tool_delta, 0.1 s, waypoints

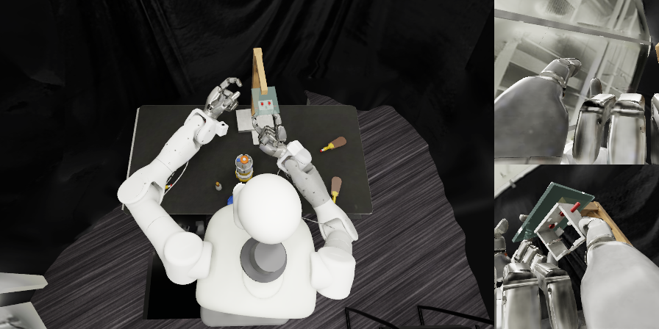R 79 869 523, -10 -71 69, 99 -1 14, 50, tips -46 -72 202, -44 -133 202, -17 -80 100, 3 -81 93, 21 -87 83. L -22 764 554, 80 -59 -13, 18 2 98, 25, tips -34 86 197, -33 118 197, -13 80 100, 8 81 93, 26 87 83. Camera 1275, 1 94 35, 100 -1 0

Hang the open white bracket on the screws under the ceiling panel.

R497499503500500500454t500500500i500500500 L500499499500501500502t501501500i500499500r500500500
